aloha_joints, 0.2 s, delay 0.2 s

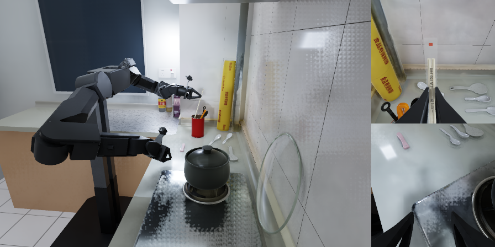R joints -14 72 42 -115 -56 23 24, 318 -228 117, 37 67 -65, 88 -48 0, 50. L joints 47 -52 -66 134 37 73 -43, 444 241 291, 97 1 -25, 1 -100 2, 8. Camera 516 -1138 614, -11 93 -34, 99 11 0
[0.816, -0.906, -1.146, 2.347, 0.641, 1.275, -0.745, 0.08, -0.251, 1.260, 0.726, -2.007, -0.970, 0.393, 0.416, 0.50]

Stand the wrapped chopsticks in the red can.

[0.788, -0.975, -1.090, 2.356, 0.574, 1.312, -0.785, 0.00, -0.251, 1.260, 0.726, -2.007, -0.970, 0.393, 0.416, 0.50]
